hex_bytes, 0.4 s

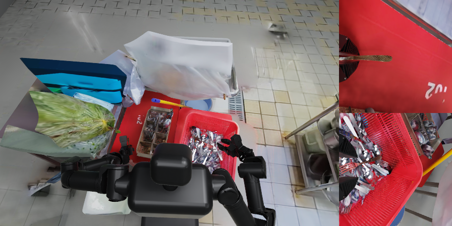R 339 1132 421, -46 66 59, 79 0 61, 31. L -315 1357 471, -7 83 56, 99 -1 14, 8. Camera 1386, 0 87 50, 100 0 0

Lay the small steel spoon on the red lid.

800800800800800800AA17FF8007FC80D802806AF2
